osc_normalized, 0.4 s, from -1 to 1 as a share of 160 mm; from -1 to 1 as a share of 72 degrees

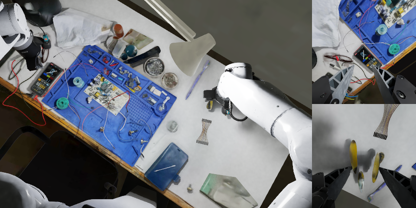R 473 -152 46, 8 3 -100, -32 95 1, 65. L 370 507 118, -3 4 -100, -85 -53 0, 44. Camera 155 -15 965, 24 8 -97, 33 -94 0

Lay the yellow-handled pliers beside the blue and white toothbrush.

[0.023, 0.072, 0.002, 0.000, -0.001, -0.113, -0.16, 0.000, 0.000, 0.000, 0.000, 0.000, 0.000, -0.10]
